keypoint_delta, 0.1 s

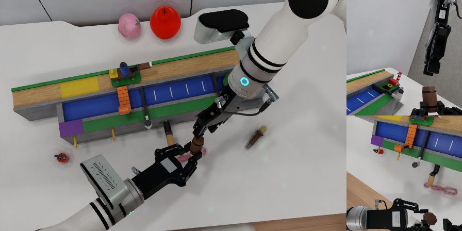R 63 676 149, -35 87 -35, 76 48 44, 31. L 38 731 113, 78 26 57, 63 -33 -71, 22. Camera 932, 0 97 25, 100 0 0

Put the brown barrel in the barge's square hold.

R496513494497497497504502501 L500500500486507516514493485
